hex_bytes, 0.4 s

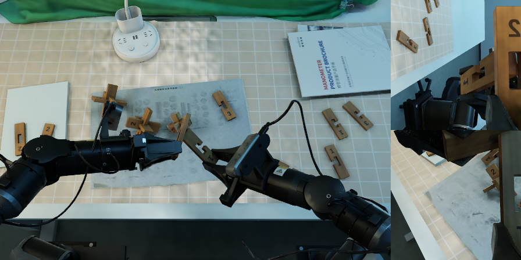R 33 643 204, -78 47 43, 54 13 84, 25. L -45 599 211, 94 29 18, 30 -95 -4, 24. Camera 855, 0 92 38, 100 0 0

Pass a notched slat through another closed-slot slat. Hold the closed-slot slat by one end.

7FB7D77D681680681DFFF800800800800800800FFF
